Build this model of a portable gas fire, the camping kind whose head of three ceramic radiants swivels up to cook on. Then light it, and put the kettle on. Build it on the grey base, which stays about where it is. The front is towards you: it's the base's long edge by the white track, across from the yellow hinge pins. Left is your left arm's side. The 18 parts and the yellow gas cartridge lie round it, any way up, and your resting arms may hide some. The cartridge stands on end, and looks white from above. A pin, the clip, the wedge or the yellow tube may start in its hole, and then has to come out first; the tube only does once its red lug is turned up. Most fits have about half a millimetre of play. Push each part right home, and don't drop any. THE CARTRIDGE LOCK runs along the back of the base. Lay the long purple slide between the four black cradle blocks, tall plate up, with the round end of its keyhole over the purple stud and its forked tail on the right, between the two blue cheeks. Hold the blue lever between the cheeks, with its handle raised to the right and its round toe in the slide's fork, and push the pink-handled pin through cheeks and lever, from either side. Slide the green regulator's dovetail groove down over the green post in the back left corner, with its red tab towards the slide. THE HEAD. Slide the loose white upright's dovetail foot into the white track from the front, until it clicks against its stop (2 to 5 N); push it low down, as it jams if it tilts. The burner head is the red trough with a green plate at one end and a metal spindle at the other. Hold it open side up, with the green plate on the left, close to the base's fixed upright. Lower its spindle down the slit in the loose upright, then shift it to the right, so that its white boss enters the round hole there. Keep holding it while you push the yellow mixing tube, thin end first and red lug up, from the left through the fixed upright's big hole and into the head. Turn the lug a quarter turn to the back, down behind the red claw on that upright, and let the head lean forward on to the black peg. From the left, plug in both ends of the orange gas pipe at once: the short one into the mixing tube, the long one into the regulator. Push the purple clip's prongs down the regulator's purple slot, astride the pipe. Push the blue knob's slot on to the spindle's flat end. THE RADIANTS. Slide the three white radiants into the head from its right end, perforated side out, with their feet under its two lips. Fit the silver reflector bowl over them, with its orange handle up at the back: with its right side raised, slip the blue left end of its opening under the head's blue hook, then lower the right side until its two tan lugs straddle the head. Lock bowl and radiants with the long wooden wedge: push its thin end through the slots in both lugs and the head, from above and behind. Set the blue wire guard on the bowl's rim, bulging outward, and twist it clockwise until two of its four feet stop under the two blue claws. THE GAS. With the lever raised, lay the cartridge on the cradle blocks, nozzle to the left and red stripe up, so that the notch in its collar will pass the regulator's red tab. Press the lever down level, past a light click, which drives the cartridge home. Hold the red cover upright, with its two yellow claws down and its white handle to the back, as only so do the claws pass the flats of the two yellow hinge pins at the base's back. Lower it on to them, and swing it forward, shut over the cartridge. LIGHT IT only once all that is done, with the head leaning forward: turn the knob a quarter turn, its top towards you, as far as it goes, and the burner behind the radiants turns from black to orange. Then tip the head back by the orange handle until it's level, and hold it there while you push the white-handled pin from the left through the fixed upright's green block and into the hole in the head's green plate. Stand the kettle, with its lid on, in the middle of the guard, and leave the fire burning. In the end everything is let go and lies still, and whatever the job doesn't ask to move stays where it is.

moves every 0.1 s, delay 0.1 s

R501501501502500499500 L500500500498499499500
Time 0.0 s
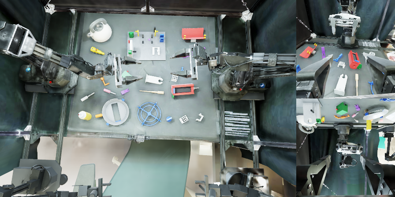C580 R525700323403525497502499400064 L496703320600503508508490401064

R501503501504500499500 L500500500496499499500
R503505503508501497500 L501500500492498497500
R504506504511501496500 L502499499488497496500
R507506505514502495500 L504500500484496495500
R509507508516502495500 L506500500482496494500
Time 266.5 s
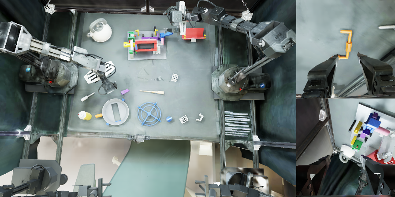C580 R520719390422558524507545411064 L439744325488599509416495446039

L494507497508508502500
L494508498509510502500
L495508499508509502500
L495507501507506502500
L495507503505503503500
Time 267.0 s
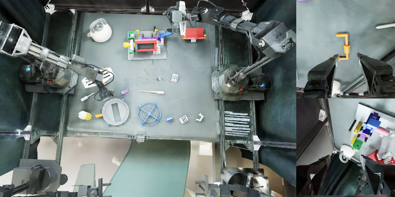C580 R520719390422558524507545411064 L438745322491598520410501457039

L495507504503501503500
L496507504502500503500
L496507504502500503500
L496507504502500503500
L497505504
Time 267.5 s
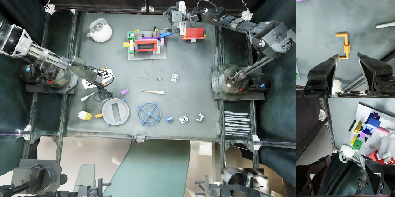C580 R520719390422558524507545411064 L438745323491597523409501459039

L498503502
L499502501
hold
hold
hold
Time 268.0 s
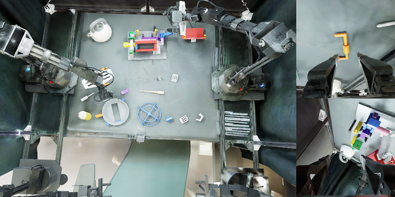C580 R520719390422558524507545411064 L437746323489597524409500459039

hold
L500502502
L499504503
L499509504500499501500
L498513505
L498515505
L498513505
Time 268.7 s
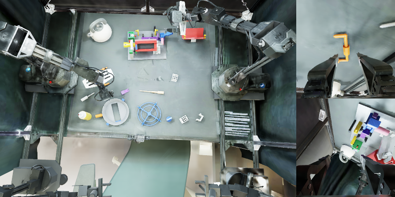C580 R520719390422558524507545411064 L437750324488597523409499458039

L499511504
L499509503
L499508503500499500491
L499508503500499500491
L499507503500499500494
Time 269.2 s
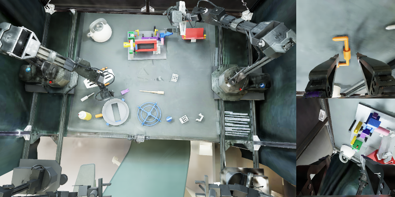C580 R520719390422558524507545411064 L436754326488597523409499458034

L499506502
L499504501
L500502501
hold
hold
